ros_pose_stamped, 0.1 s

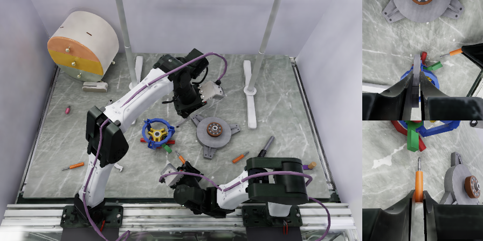R 173 -7 43, 88 37 -30, 47 -58 67, 11. L 307 -7 184, 5 -36 -93, -98 -19 2, 9. Camera -175 42 954, 51 -4 -86, -1 -100 4
right_pose: {position: {x: 0.1726, y: -0.0072, z: 0.0426}, orientation: {x: 0.672, y: 0.447, z: 0.580, w: 0.109}}
right_gripper: {position: 0.0112}
left_pose: {position: {x: 0.3071, y: -0.0074, z: 0.1843}, orientation: {x: 0.758, y: -0.625, z: 0.140, w: 0.125}}
left_gripper: {position: 0.0089}

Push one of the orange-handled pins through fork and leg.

right_pose: {position: {x: 0.1867, y: 0.0158, z: 0.0689}, orientation: {x: 0.679, y: 0.380, z: 0.623, w: 0.079}}
right_gripper: {position: 0.0000}
left_pose: {position: {x: 0.3063, y: -0.0063, z: 0.1824}, orientation: {x: 0.760, y: -0.624, z: 0.135, w: 0.125}}
left_gripper: {position: 0.0000}
